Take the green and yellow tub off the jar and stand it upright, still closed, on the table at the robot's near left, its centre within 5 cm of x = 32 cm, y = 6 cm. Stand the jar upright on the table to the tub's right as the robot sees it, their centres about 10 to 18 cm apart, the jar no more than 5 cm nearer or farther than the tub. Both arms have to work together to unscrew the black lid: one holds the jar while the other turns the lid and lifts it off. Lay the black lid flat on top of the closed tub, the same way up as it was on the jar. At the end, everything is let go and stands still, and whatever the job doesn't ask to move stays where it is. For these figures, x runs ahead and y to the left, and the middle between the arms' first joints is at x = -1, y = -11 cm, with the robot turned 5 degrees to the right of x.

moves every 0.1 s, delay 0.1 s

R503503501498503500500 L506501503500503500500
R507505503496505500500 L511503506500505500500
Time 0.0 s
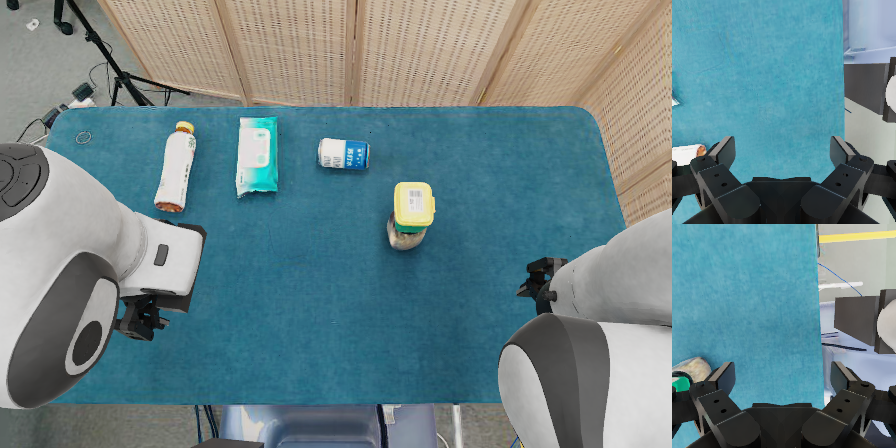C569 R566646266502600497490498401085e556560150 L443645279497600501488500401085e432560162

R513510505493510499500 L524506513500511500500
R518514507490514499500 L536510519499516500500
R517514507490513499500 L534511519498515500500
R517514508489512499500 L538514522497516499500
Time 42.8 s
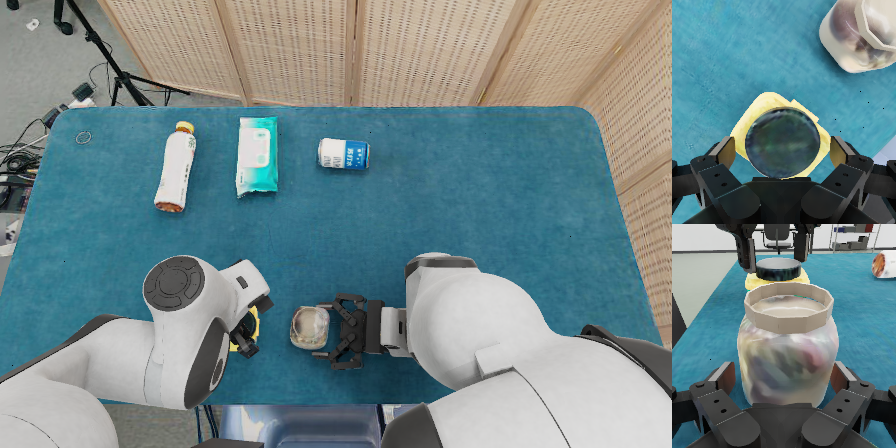C569 R491715274408539507508500600085e536576237 L454702274499600498561499421084e441553201

R533483494 L500471499
R532475493500502502500 L500469498
R532468491 L501468497
R528468491 L502469496
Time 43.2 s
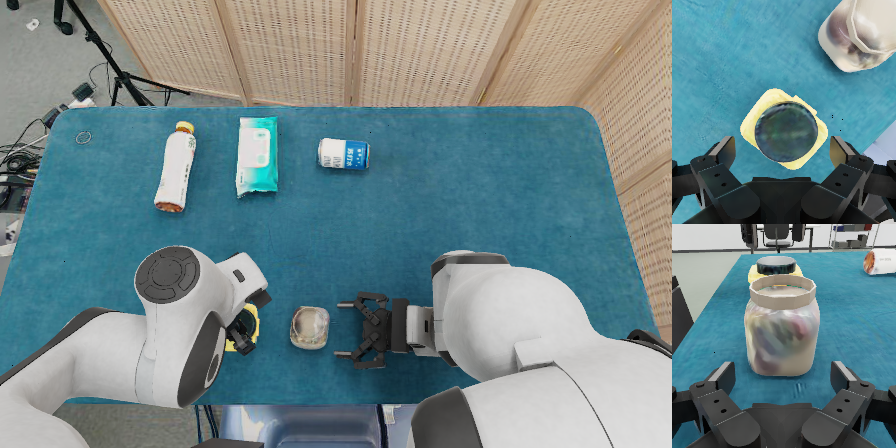C569 R502713274408539507508501600085e541574237 L453695275498600498561500421084e441553193

R523469493501502503500 L503471497
R514476493501502503500 L503477497502500498500
R507484493500502503500 L503483497502500497500
R502489492 L504489497501500497500
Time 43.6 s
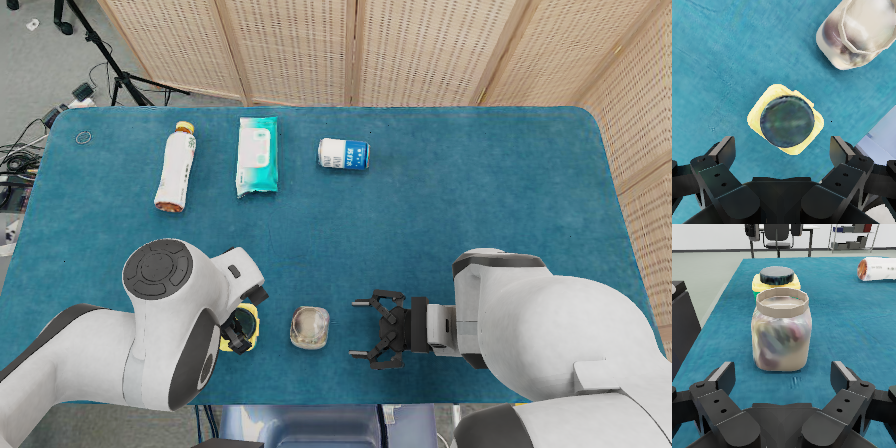C569 R508707274408539508508500600085e545569233 L453688275497600499561501421084e441553184

R501493492 L504494496501500497500
R501493493 L505496496501501497500
R501493494 L505497497501501497500
R502493495 L505497497501501497500
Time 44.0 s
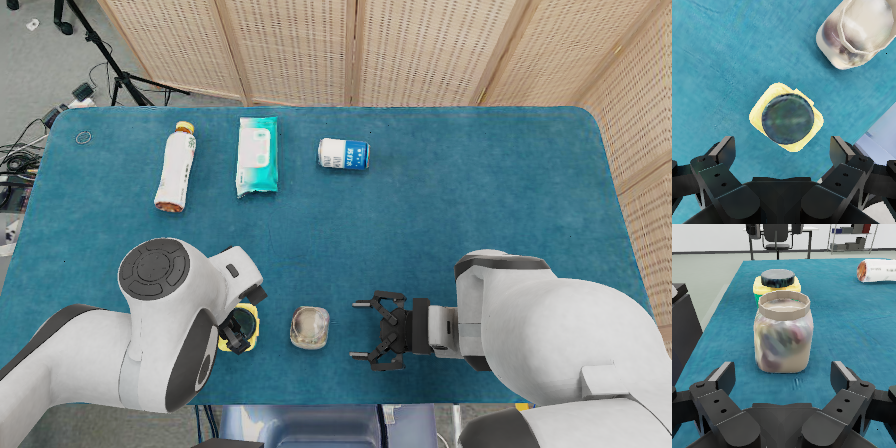C569 R508706273408538508508500600085e546569232 L453686275497600499561501421084e440554182

R502494497 L504497497501501497500
R502495499 L503497497501501497500
R501497500 L501497497
L500498497
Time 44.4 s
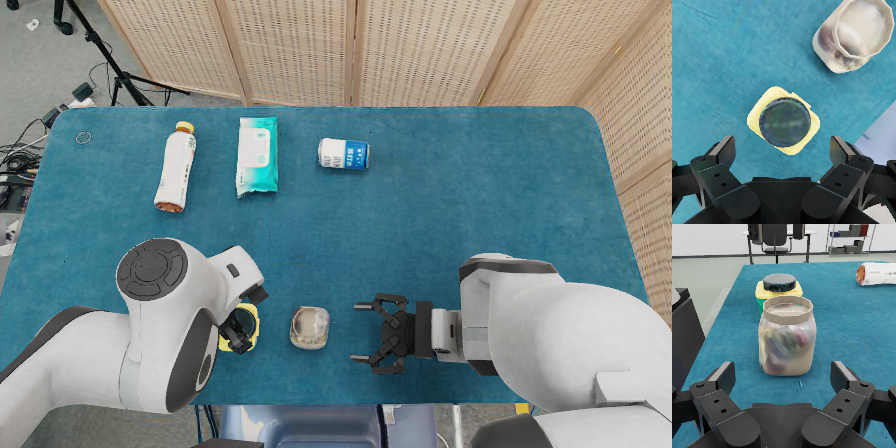C569 R509704272408537509509501600085e547568231 L454686275499600500561500421084e440554181

L499500497
R499502500 L499501497
R500503500 L499502498
R500503500
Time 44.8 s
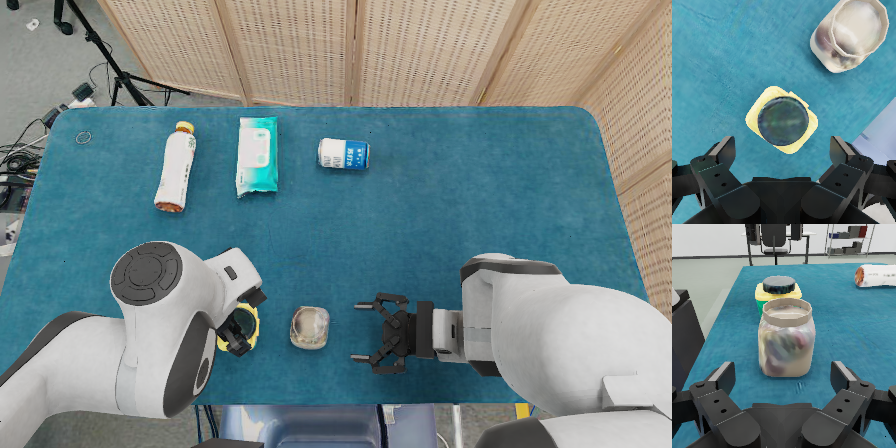C569 R509704272407537509510500600085e547567231 L454685274500600500560500420084e440554180

R500503500
R500503500
R500503500
R500503500
R500503500
R500503500
R500503500
R500503500
R499502500
R499502501
hold
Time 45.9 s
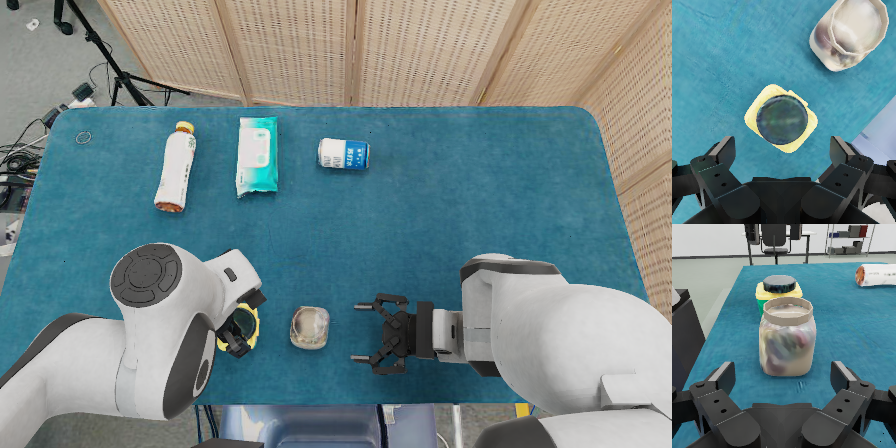C569 R509704272407537509510501600085e547568231 L454685274500600500560500420084e440554179

hold
hold
R500500502
R500500502
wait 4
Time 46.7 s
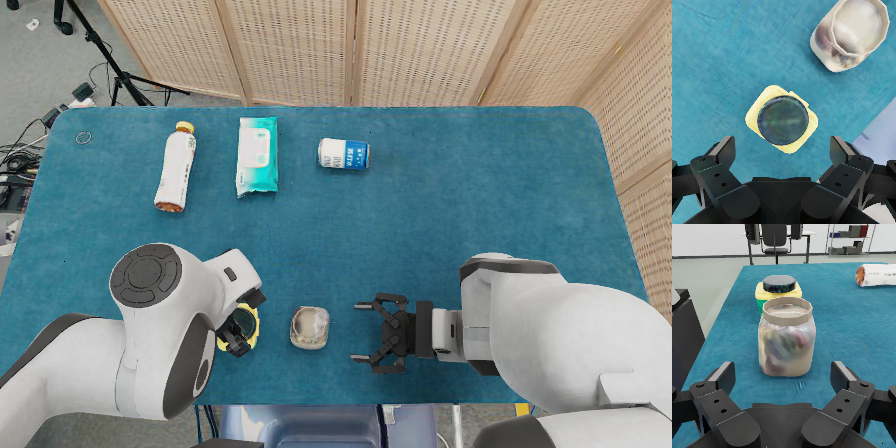C569 R509704272407537509509500600085e547568231 L454685274500600500560500420084e440554179

hold
hold
hold
hold
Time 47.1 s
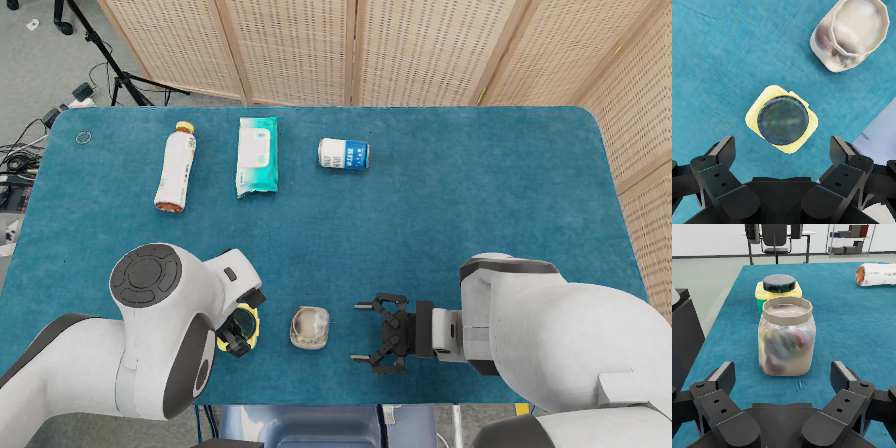C569 R509704272408537509509500600085e547568231 L454685274500600500560500420084e440554179

hold
hold
hold
hold
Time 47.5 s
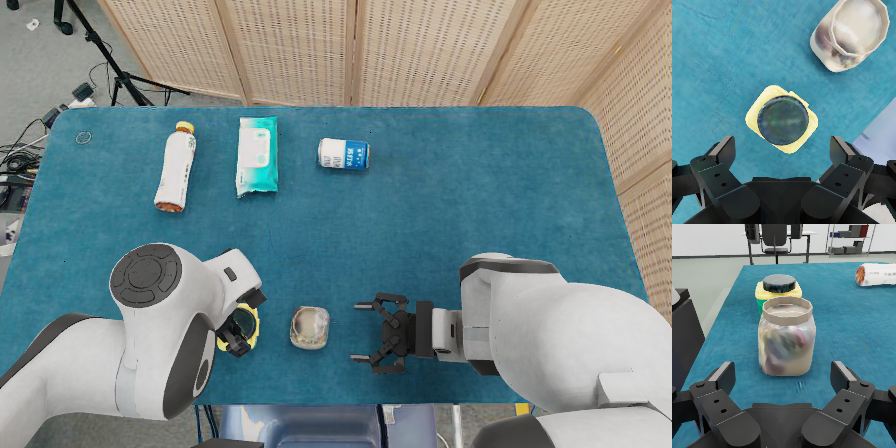C569 R509704272408537509509500600085e547568231 L454685274500600500560500420084e440554179

done
